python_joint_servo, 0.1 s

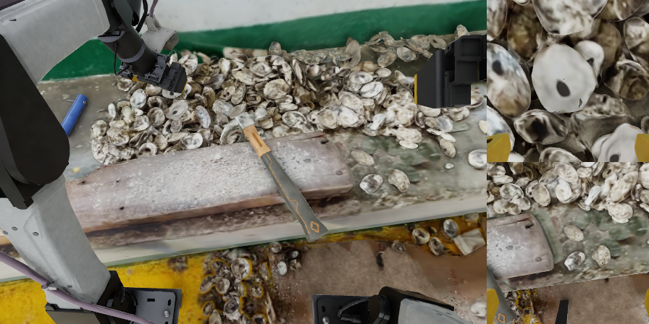R joints -12 77 97 -84 -6 -12, 273 -270 303, 45 1 -89, 3 -100 0, 94. L joints -1 121 103 -56 6 17, 476 210 101, 29 -10 -95, -32 -95 0, 78. Camera 50 -7 545, 44 3 -90, 3 -100 -2
right.servo_j([-0.207, 1.341, 1.690, -1.468, -0.097, -0.209])
right.gripper.move(0.094)
left.servo_j([-0.015, 2.113, 1.801, -0.970, 0.102, 0.298])
left.gripper.move(0.078)

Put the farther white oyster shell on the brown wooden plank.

left.servo_j([-0.010, 2.219, 1.880, -0.967, 0.134, 0.424])
left.gripper.move(0.077)
